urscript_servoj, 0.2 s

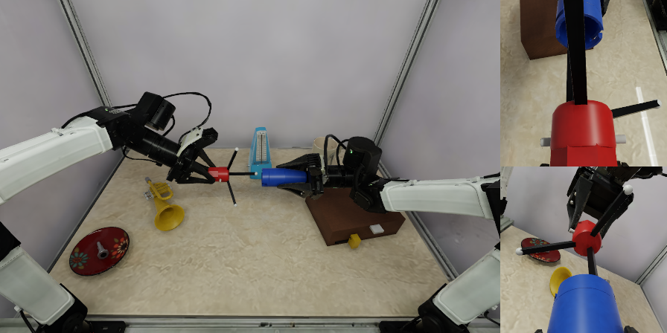R joints 31 88 48 40 -59 -31, 271 -73 259, 1 100 -1, 87 0 49, 47. L joints -31 91 88 -52 45 45, 271 104 269, 0 -82 -58, -100 1 0, 34. Camera -170 7 659, 77 0 -64, 0 -100 0
servoj([0.5330, 1.5439, 0.8310, 0.6933, -1.0301, -0.5373]) # right
rq_move(129) # right
servoj([-0.5330, 1.5850, 1.5380, -0.9045, 0.7822, 0.7860]) # left
rq_move(163) # left

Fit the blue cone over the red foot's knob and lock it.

servoj([0.5217, 1.5697, 0.8679, 0.6727, -1.0543, -0.5322]) # right
rq_move(250) # right
rq_move(255) # left
